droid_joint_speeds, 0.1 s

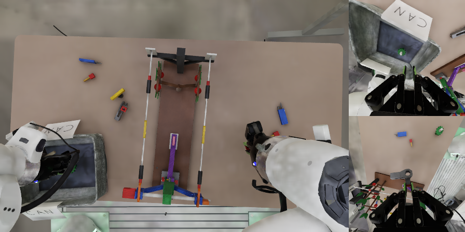R joints -9 -26 33 -124 14 102 96, 389 -182 268, 2 0 -100, -96 -27 -2, 17. L joints 26 -35 -29 -145 -22 100 -18, 319 332 154, -21 -10 -97, 49 -87 -1, 23. Camera 455 -8 852, 2 2 -100, -1 -100 -2

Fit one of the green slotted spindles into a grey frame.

[0.04, 0.17, -0.01, 0.29, 0.41, -0.01, 0.20, 1.00, 0.18, 0.06, 0.20, -0.22, 0.01, 0.18, 0.04, 0.73]
